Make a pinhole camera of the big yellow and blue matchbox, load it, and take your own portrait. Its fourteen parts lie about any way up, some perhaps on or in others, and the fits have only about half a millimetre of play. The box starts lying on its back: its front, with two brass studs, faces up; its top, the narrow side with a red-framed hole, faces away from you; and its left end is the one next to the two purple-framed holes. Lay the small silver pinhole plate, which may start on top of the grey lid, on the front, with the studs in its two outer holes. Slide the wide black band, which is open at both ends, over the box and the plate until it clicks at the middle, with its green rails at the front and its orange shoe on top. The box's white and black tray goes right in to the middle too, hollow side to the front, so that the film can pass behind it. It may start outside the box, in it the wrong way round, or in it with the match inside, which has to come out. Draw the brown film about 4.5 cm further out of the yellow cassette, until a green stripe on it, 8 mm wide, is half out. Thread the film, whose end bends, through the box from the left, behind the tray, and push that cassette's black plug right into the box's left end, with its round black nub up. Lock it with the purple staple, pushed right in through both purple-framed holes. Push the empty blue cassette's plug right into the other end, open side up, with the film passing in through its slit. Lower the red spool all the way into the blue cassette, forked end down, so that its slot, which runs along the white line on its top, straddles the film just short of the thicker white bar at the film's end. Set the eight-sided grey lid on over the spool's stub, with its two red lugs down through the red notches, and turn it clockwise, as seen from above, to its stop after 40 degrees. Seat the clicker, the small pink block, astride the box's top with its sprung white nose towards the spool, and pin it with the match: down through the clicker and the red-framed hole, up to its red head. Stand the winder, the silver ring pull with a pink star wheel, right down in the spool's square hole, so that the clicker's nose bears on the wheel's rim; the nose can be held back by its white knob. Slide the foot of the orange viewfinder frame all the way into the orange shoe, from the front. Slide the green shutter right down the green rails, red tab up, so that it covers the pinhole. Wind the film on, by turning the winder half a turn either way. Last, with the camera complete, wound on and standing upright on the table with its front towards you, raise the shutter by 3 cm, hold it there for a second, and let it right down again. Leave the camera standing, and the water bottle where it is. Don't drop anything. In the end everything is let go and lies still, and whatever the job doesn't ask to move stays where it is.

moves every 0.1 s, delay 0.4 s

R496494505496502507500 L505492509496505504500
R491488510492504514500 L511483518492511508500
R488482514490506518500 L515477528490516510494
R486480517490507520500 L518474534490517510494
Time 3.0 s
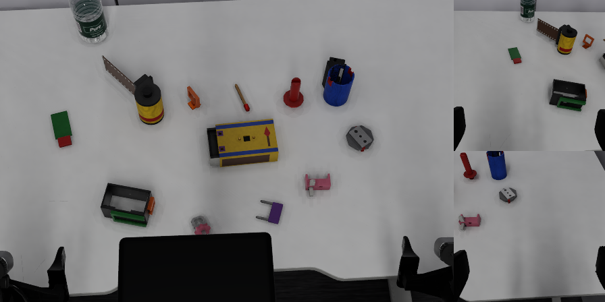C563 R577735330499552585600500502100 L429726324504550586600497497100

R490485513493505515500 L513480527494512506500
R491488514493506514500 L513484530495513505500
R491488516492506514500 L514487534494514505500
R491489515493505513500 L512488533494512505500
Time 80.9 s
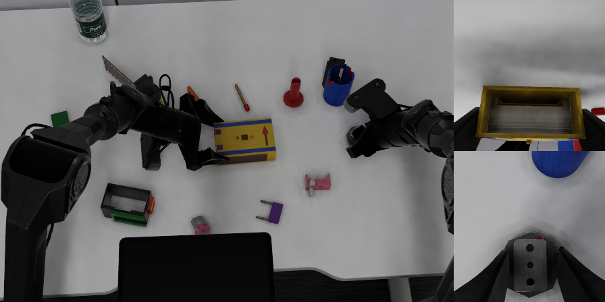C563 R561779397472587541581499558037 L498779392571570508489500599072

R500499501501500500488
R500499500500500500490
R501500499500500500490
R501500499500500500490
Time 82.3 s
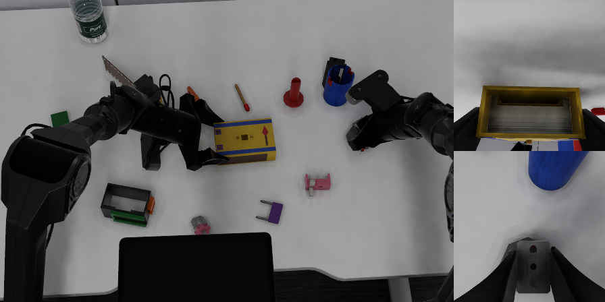C563 R561773398473586542581498558025 L498779392571570508489500599072

R499497499
R499498500
hold
hold
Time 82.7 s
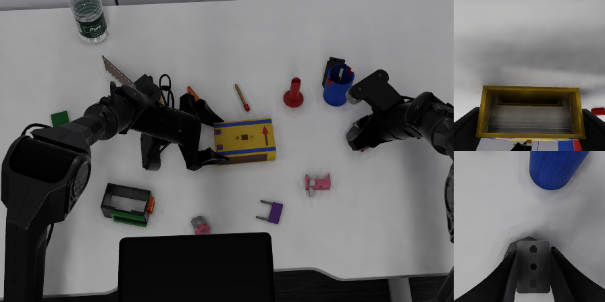C563 R561772398472587542582499558025 L498779392571570508489500599072

hold
hold
R485499499500492500490
R470499498500484500490
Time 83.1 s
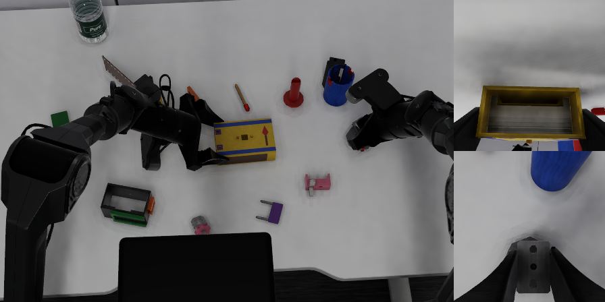C563 R561772398472587541581499558025 L498779392571570508489500599072

R459499498500478500490
R455501497499476499490
R455502496498476499490
R455503496498475500490
R456503496499475499490
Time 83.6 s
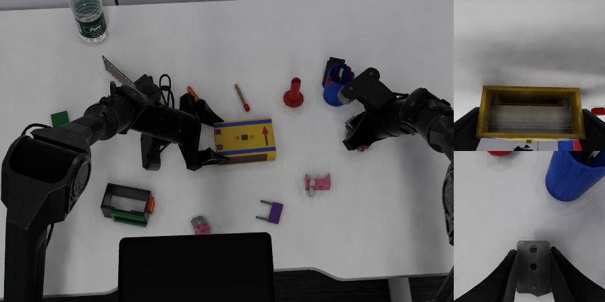C563 R554770397467586538573497569025 L498779392571570508489500599072

R456503495499474499490
R455503495499475499490
R456503495498475499490
R457503495498475498490
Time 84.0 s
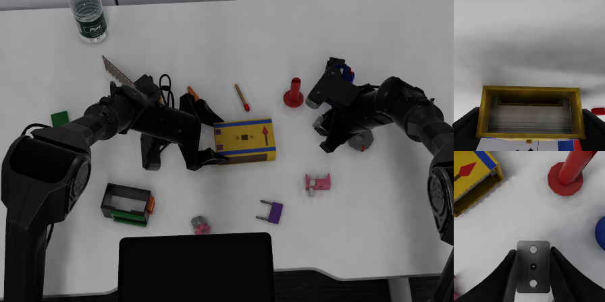C563 R539770396458587527551498586025 L498779392571570508489500599072

R460503495499476498490
R472504495499482499490
R477504495499485499490
R479505496498486499490
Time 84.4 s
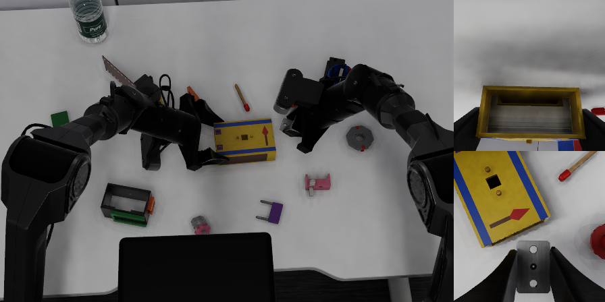C563 R526769395453587516530498595025 L498779392571570508489500599072

R480504497499487499490
R482504496499488499490
R487505496499491499490
R491507497499493499490
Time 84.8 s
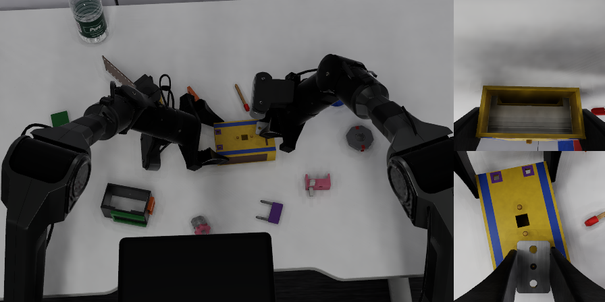C563 R515768394451587506508498600025 L498779392571570508489500599072

R493509498499494500490
R493510498499495500490
R493510498499495500490
R491509497499495500490
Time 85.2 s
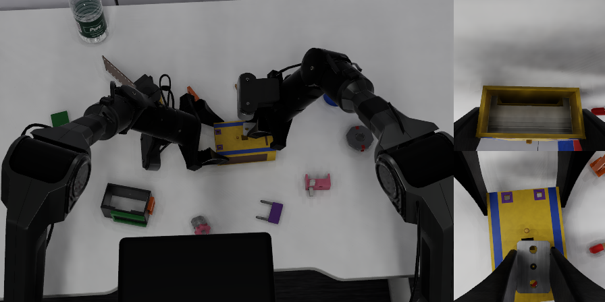C563 R510768394452588501498498600025 L498779392571570508489500599072

R492508498499495500490
R495507498499496500490
R498506498
R499505498
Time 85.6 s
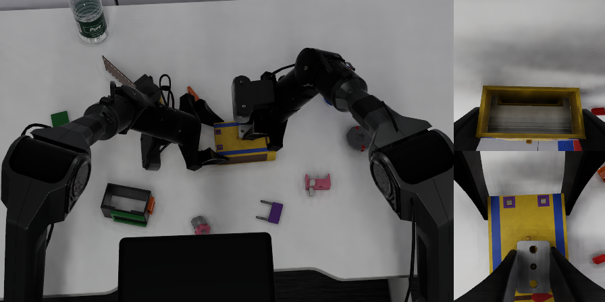C563 R508770394452588499494498600025 L498779392571570508489500599072

R499505498
R499505498
R500504498
R499502499
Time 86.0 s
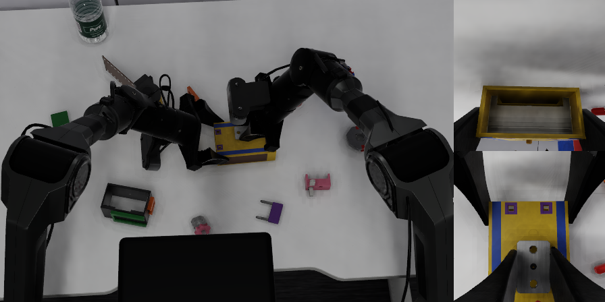C563 R506771393452588497491498600025 L498779392571570508489500599072

hold
hold
hold
hold
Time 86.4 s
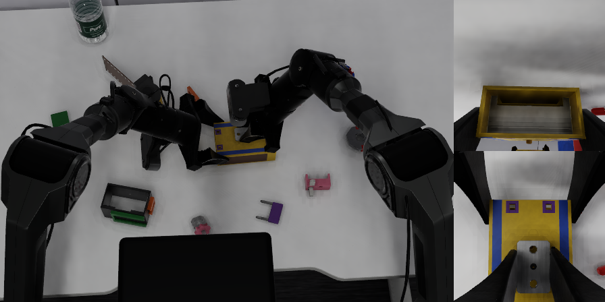C563 R507772393452588497489498599025 L498779392571570508489500599072

hold
R500501500
R500503499499500500490
R500505499
R500506500
R500504500
R500502500
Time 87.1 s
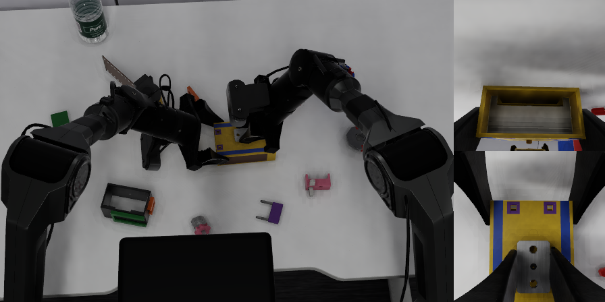C563 R506772393452588496489499599025 L498779392571570508489500599072

hold
hold
R500501500500500500514
R500501500500500500509
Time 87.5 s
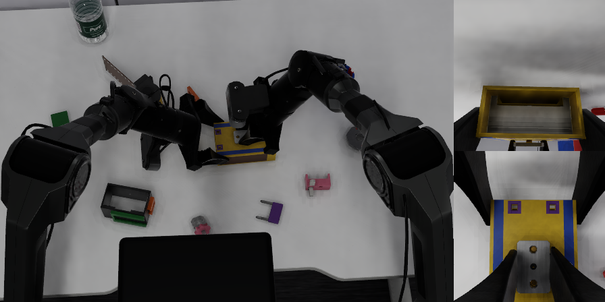C563 R506773393452588495489500599025 L498779392571570508489500599072

R501501500
R500501500
hold
hold
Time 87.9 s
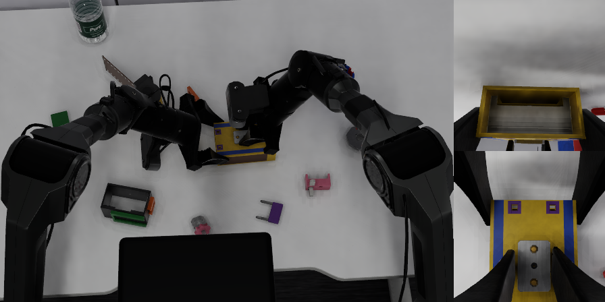C563 R506773393452588495489500599034 L498779392571570508489500599072

R505491500
R509481500
R512473500
R515467501
R513475503
R510485502
R507492502
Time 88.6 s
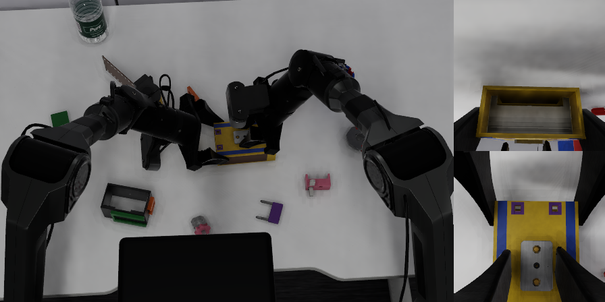C563 R507771392452587494488500599034 L498779392571570508489500599072

R506495502
R506494502
R506495502
R505495502
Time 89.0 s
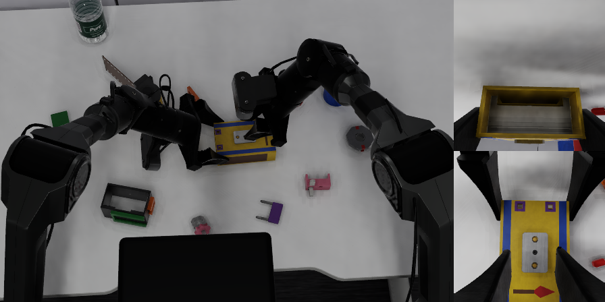C563 R508766392451587494487500599034 L498779392571570508489500599072

R503496501
R501498501
hold
hold
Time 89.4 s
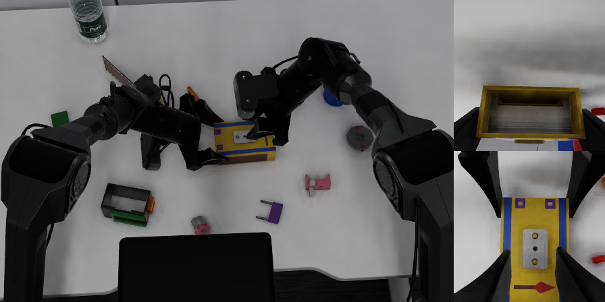C563 R510765393452588494488500599034 L498779392571570508489500599072

hold
hold
L500500499500500500514
L500500500500500500510
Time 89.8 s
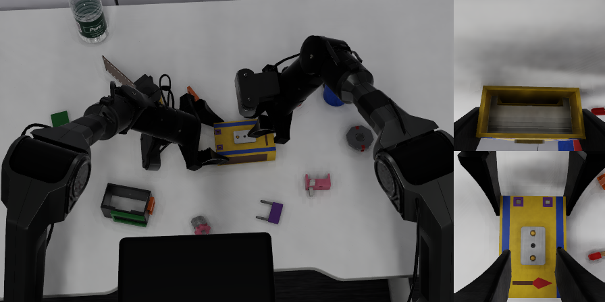C563 R510764393452588495488500599034 L498779392571570508489500599072

L500500500500500500506
hold
hold
hold
L493492499
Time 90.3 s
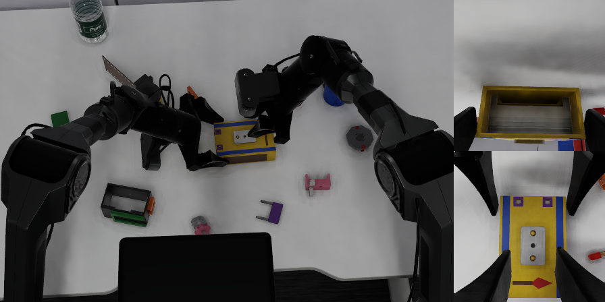C563 R510764393452588495488500599034 L498779392571570508489500599082

L487484499
L483477498
L480472499
L485480499
L492489498
L496496498
L498498498
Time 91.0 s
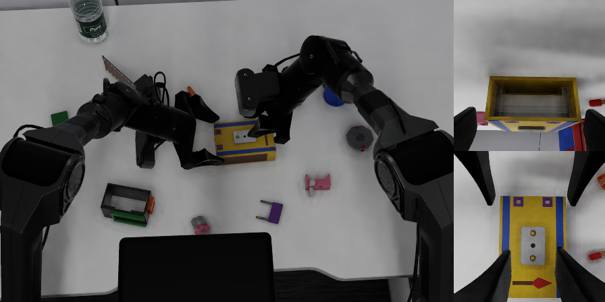C563 R510764393452588495488500599034 L495775392571570508490499599082

L498497498
L499497499
L499497499
L499498500
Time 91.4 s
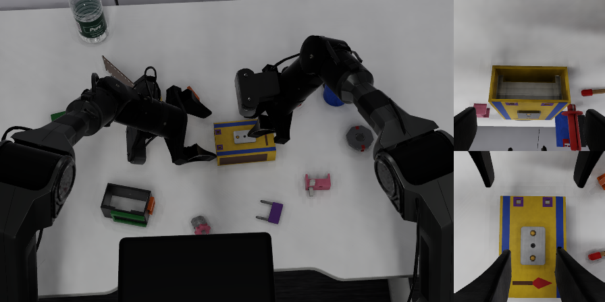C563 R510764393452588495488500599034 L492772392571570508490499599082

hold
hold
hold
L495496496503506503500
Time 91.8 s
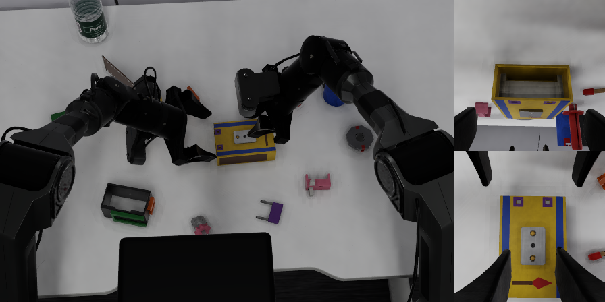C563 R510764393452588495488500599034 L492771391571570508490500599082

L490492492507512507500
L487492489510517509500
L485493489512519509500
L485495490512520509504
L485496490512520509500
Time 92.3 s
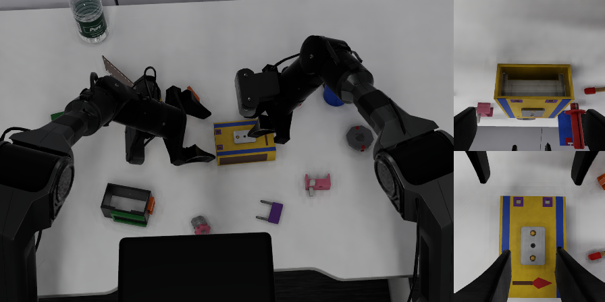C563 R510764393452588495488500599034 L491770390569572505495498600082

L485497489512520509500
L485498489512521509500
L486499488512521509500
L486500488512521510500
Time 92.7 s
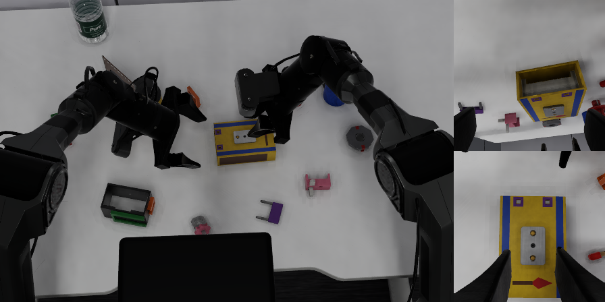C563 R510764393452588495488500599034 L486768386562579500516487598085

L485500488512520510500
L487501487512521510500
L488501487512521509505
L488501488512522509505
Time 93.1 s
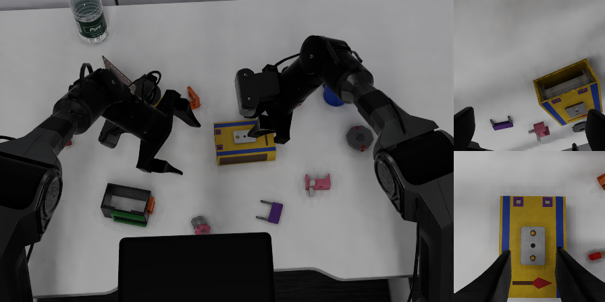C563 R510764393452588495488500599034 L480767382553585498539478590085

L488501489512521509500
L488501490512521509500
L488501490513521509500
L488501491513521509500
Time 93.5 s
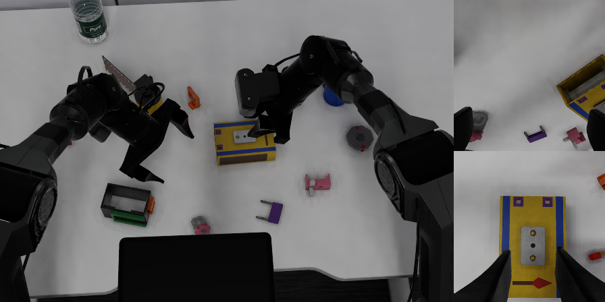C563 R510764393452588495488500599034 L476767378543590497560474576089

L488501492514521509500
L488500493514521509500
L488501494514521509506
L488501494514521509506
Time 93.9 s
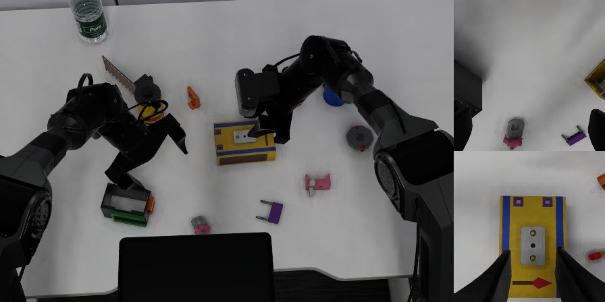C563 R510764393452588495488500599034 L471767372533594497578475558090

L489501494514522509500
L489501494514522509500
L489502495514522509500
L489502495514521508500
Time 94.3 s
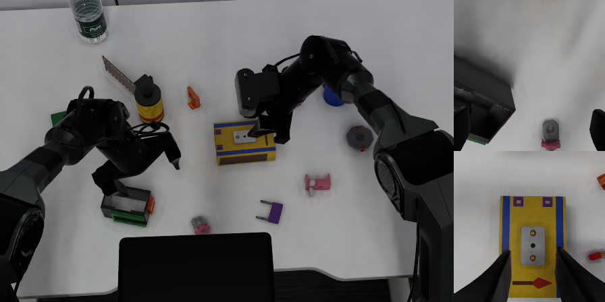C563 R510764393452588495488500599034 L466767369524597502589478539094

L490502495513521508500
L492502497512519507500
L495501499510516505500
L497502500509513504500
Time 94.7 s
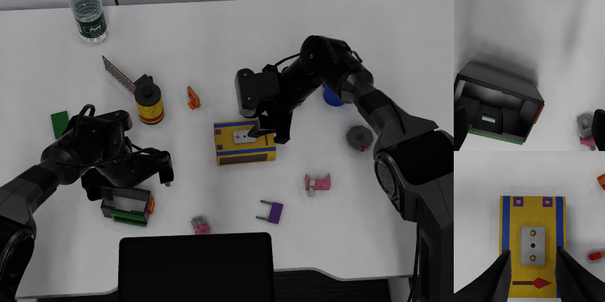C563 R510764393452588495488500599034 L462767365514599509598484515095

L499503500508511503500
L500503501508510503500
L500503501508510503500
L500503501507510502500
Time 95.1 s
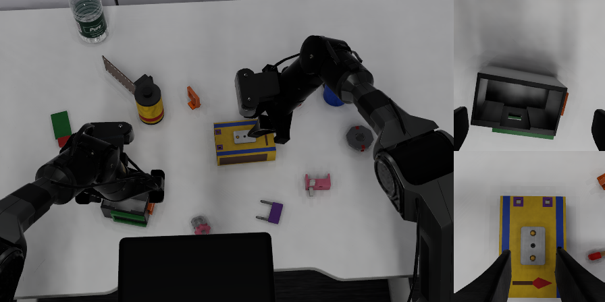C563 R510764393452588495488500599034 L457768361508598516600493495095

L502502502506508501500
L504500504504505500500
L505499505503503499500
L506498505503503499500
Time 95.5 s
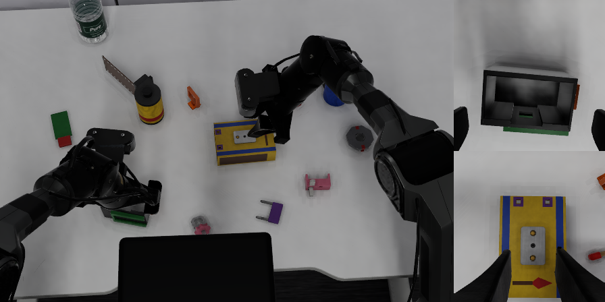C563 R510764393452588495488500599034 L455770360505598521599498486095

L506498505503503499500
L506498505503502499500
L505499504502502499500
L503499503
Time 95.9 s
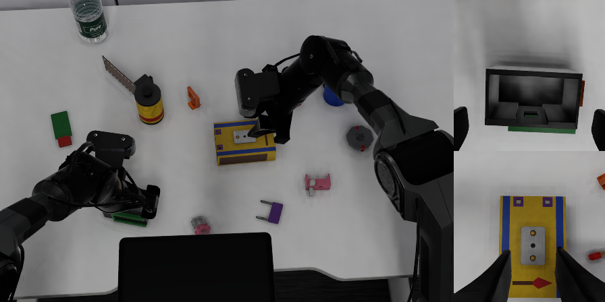C563 R510764393452588495488500599034 L455770359505597522599499483095

L502499502
hold
hold
hold
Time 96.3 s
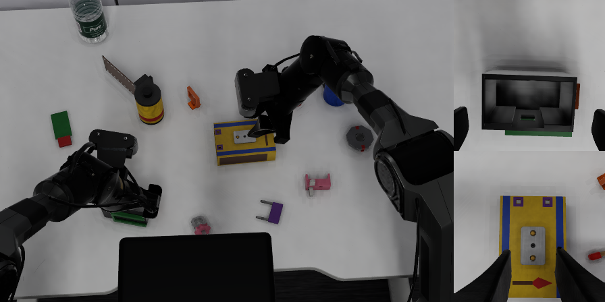C563 R510764393452588495488500599034 L456770360506597524598499481095

L502508503
L502515505
L501516504
L500516502
L499516501
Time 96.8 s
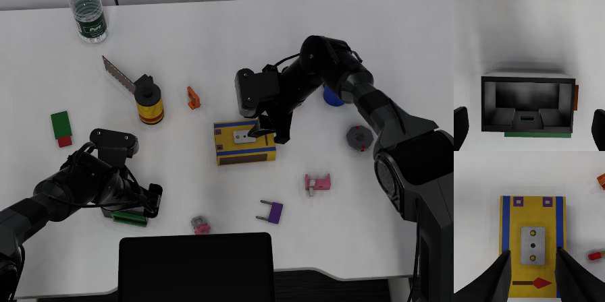C563 R510764393452588495488500599034 L456770361506597524598499481095

L498516500499500501500
L497515499
L496514498
L496514498
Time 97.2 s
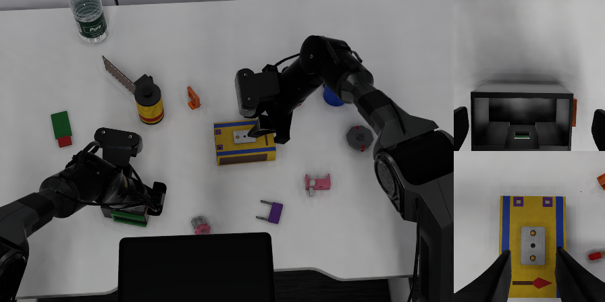C563 R510764393452588495488500599034 L458773363508596526598498480095

L495514498
L495513498
L495510497
L495507496
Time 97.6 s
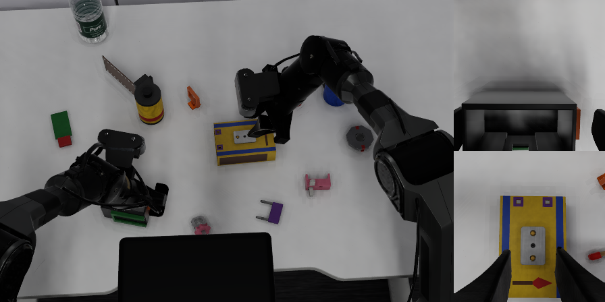C563 R510764393452588495488500599034 L458776364508596526598498479095

L495506496
L494506496
L494506496
L496505496
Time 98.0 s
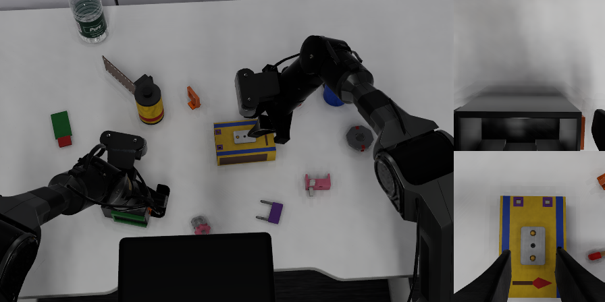C563 R510764393452588495488500599034 L459778365508596526598498478095

L497503498
L498501499
hold
hold
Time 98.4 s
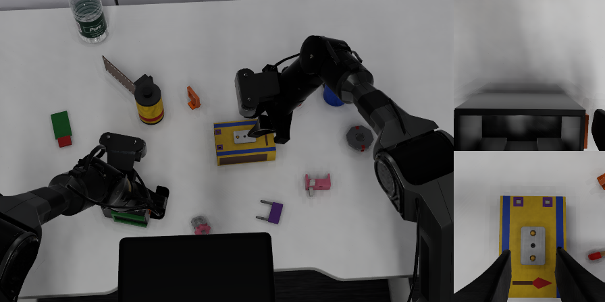C563 R510764393452588495488500599034 L458779364507597525598498479095

hold
L500500500500500500478
L500500500500500500478
L500500500500500500489
